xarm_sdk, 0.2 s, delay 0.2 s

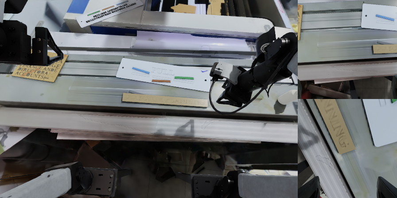R 298 -232 108, 11 26 -96, 90 -43 -1, 64. L 269 270 323, 49 -2 -87, -3 -100 1, 98. Camera 57 3 565, 42 4 -91, 5 -100 -3
right.set_servo_cartesian([298.2, -231.5, 108.2, -179.3, -16.3, 64.5])
right.set_gripper_position(555)
left.set_servo_cartesian([268.9, 269.6, 322.9, 179.5, -29.2, -1.3])
left.set_gripper_position(850)

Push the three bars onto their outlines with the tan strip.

right.set_servo_cartesian([302.2, -214.7, 54.8, -178.5, -14.8, 88.0])
right.set_gripper_position(548)
